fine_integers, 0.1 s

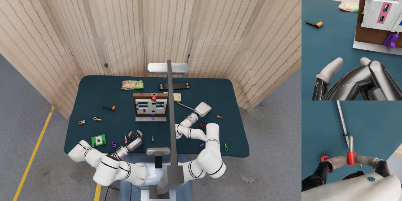R 437 -345 160, 32 -36 -88, 65 -59 48, 15, tips 14 96 115, 4 115 148, -8 78 94, -25 82 77, -43 76 77. L 286 148 134, 86 8 -51, 13 -99 6, 30, tips 20 94 119, 44 120 142, 34 75 79, 51 74 70, 61 80 51. Camera -129 49 1255, 51 -2 -86, -2 -100 0
43738,-34473,16009,24358,10560,2040,1503,1428,9618,11482,449,11462,14825,-802,7757,9400,-2470,8157,7745,-4319,7562,7719,28631,14751,13367,-27049,-2150,-15530,3033,1968,9378,11907,4438,11976,14196,3415,7542,7862,5092,7425,6977,6086,8044,5115

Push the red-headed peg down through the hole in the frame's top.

44140,-33744,16699,23926,11060,2042,0,1429,9616,11490,449,11461,14825,-802,7757,9400,-2470,8157,7745,-4317,7563,7713,27826,15804,12267,-27224,-2413,-15075,2764,1941,9412,11844,4439,12019,14208,3415,7542,7862,5092,7425,6977,6086,8045,5115
